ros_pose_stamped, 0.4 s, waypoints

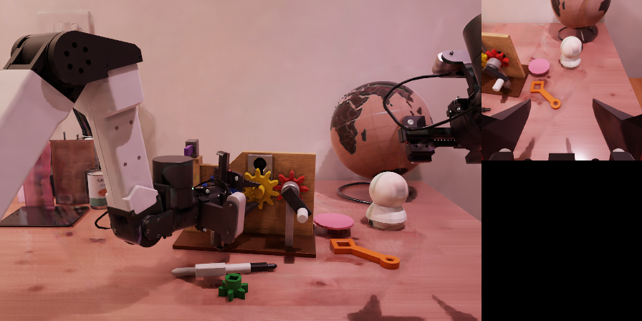R 245 -283 213, 82 2 -57, 2 -100 -1, 74. L 418 -28 105, 68 -73 -5, 0 -7 100, 35. Camera -338 -16 350, 97 1 -23, 2 -100 0
right_pose: {position: {x: 0.2451, y: -0.2828, z: 0.2133}, orientation: {x: -0.886, y: -0.006, z: -0.463, w: 0.007}}
right_gripper: {position: 0.0744}
left_pose: {position: {x: 0.4176, y: -0.0277, z: 0.1054}, orientation: {x: 0.680, y: 0.247, z: 0.268, w: 0.636}}
left_gripper: {position: 0.0345}

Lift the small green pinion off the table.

right_pose: {position: {x: 0.2456, y: -0.2542, z: 0.2013}, orientation: {x: -0.909, y: -0.051, z: -0.413, w: 0.009}}
right_gripper: {position: 0.0671}
left_pose: {position: {x: 0.3871, y: 0.0094, z: 0.1274}, orientation: {x: 0.644, y: 0.317, z: 0.254, w: 0.648}}
left_gripper: {position: 0.0348}
